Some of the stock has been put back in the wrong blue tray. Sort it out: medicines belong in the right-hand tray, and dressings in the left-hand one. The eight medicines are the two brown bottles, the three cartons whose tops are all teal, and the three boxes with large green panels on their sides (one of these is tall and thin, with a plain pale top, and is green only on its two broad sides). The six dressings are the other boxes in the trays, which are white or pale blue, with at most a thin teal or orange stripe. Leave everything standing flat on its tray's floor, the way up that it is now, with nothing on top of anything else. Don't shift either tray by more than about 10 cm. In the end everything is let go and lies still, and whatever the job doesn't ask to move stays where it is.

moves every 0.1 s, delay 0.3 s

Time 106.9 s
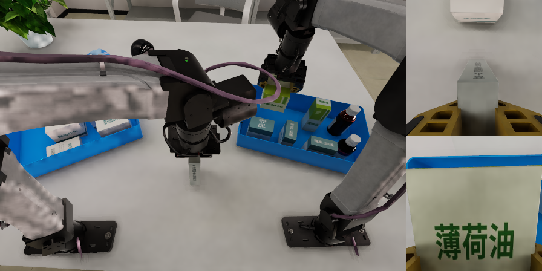C555 R556602365507598519596499471064 L496604310498597526600502503021

R498530508506501502490 L505507503
R497531508508501502490 L506504503500501497490
R499528504506501501490 L505504502
R500523500504501501490 L504504501
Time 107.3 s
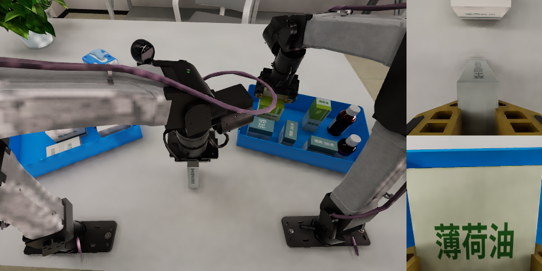C555 R556614365507598520596499471064 L496608310497597526600503503021

R500517501504501501490 L502505501
R500515497 L502505501
R501513494501501500490 L503504501
R501506496500501500490 L503503500
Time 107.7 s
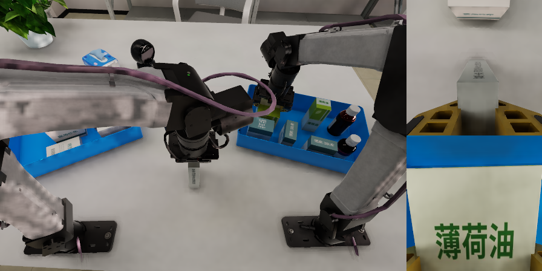C555 R556623365506597522596501471064 L496609310497597526600502503021

R501502497 L502503500
R501502496500501500520 L502503501499501499527
R501502496500501499520 L502503501499501499527
R501502496500501499518 L502503501499501499522
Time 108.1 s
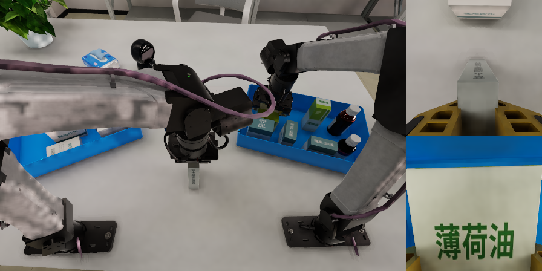C555 R557626364506597523596501471064 L496609310497597526600502503021

R501502495 L503503500
R501502495 L503503500
R501502495 L503503500
R501502495 L502503501
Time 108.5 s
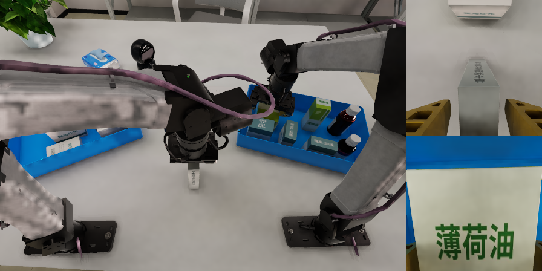C555 R557627364506597523596501471082 L496609310497597526600502503046

R501502495 L502502501
R503493490497501499500 L497493499498501501500
R505484485495501498500 L493484496498501503500
R505465484494500498500 L494466498497501503500
R505447486496500498500 L497451500
R509443481500497499500 L501462515496501499500
R516449472501494500500 L499482528493502499500
R520462464499493500500 L498501534490502501500
R523475459498491499500 L501511535489504500540
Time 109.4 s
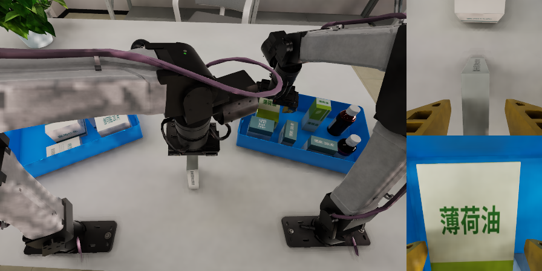C555 R557618363507598520596499471082 L496599311498597526600501503046

R523485454496489499500 L505512532489506498540
R523489452496488499500 L506512532489507497521
R522488453497487499500 L506513533489506496500
R521488455497487500500 L505514532489506496500
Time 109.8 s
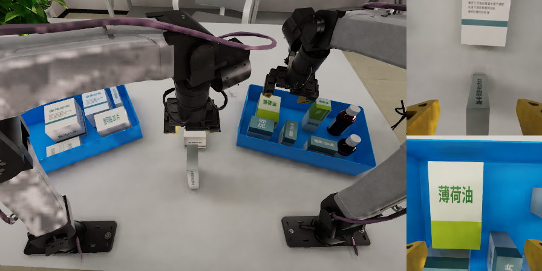C555 R563605356505597525597501477082 L495599323495598520600504506076

R518490457497487500500 L504513528489506497500
R513493465496489500500 L504509520491506497500
R510496469496490500500 L505508516492505496500
R508497472497491500500 L505507513493505496500
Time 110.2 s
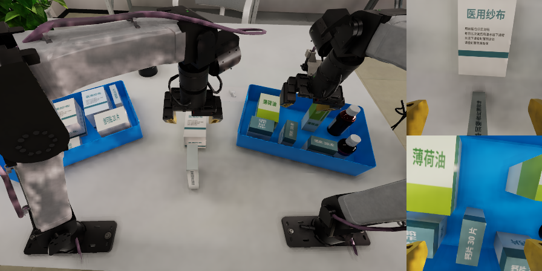C555 R571600344503597525599500486082 L495604335495599511600504504086

R508498473497492500500 L505507513494504496500
R506497476498493500500 L505507513495503496500
R504498479498494501500 L504506510496503496500
R502501483497495501500 L505503507496502496500
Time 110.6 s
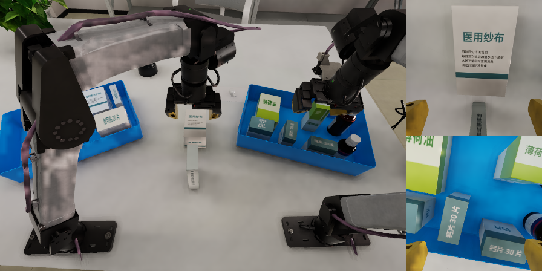C555 R576598337502597524600500493082 L495607341496600505600504501086

R501501485498496501500 L505503505497502496500
R501500486499496501500 L505504505497502496500
R502499486500496501500 L504506505497502496500
R503498486500496501500 L505508507497502496500
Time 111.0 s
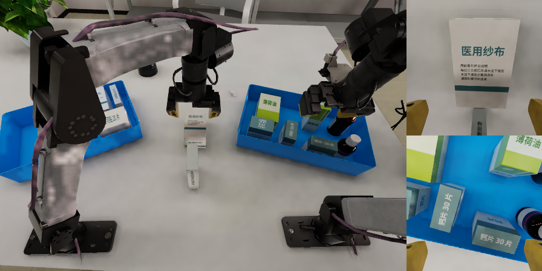C555 R578596334501597524600499498082 L495610344496600503600504500086

R501499488499497501500 L505507507498502496500
R499501489499498501500 L506504506499501496500
R497502491 L507501504499501495500
R497502491 L506500504499501496500
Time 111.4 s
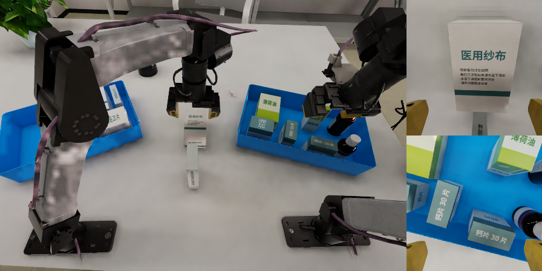C555 R579595332501597526600499500082 L495612345495600501600505500086

R497502492 L506500503499501496500
R498502492 L506500503499501496500
R497503492 L506500503499501496500
R497503492 L506500503499501496500
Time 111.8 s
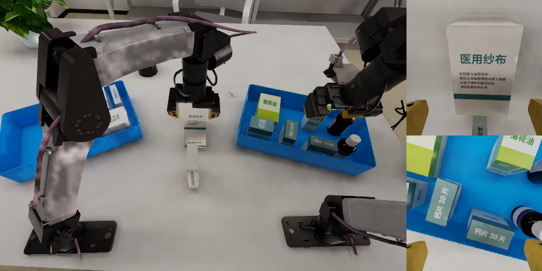C555 R579595332500597526600499501082 L495612345496600501600504500086

R497502492 L506500503499501496500
R498502492 L505500504499501496500
R497502492 L504499503500501497500
R497502492 L502499502
R497502492
R498502492
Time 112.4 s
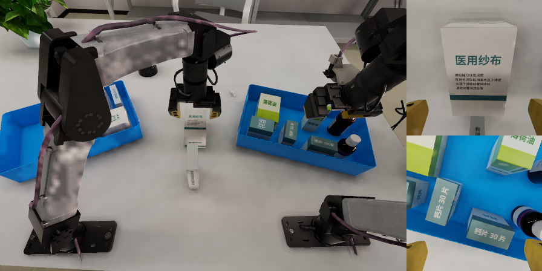C555 R579595332500597526600499502082 L496612346498600501600502499086

R497502492
R498501493
R498501495
R498502495
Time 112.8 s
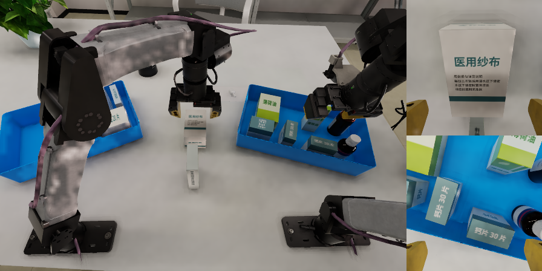C555 R579595331500597526600499502082 L496612346498600501600502499086

R498502495
R498502495
R498502495
R498502495
R499501496
R499500497
hold
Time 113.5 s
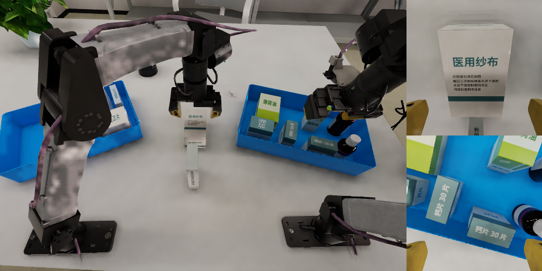C555 R579595331500597525600500502082 L496612346499600501600501498086

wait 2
L503510504501500498500
L507520508503500497500
L505529506502500498500
L502533502
